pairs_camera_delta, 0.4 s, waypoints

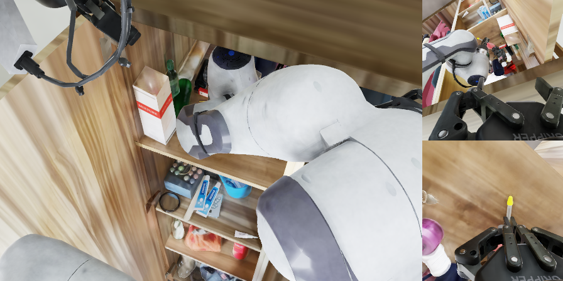R 40 -19 1011, 2 38 92, -98 20 -6, 6. L -135 -169 565, 30 13 95, -67 -68 30, 88. Camera 835, 0 -57 -82

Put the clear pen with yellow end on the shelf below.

R: position x=+2 y=-7 z=-11 rotation rx=+0.0 ry=+0.1 rz=+0.0 grip=-6 | L: position x=+0 y=+0 z=+0 grip=+1
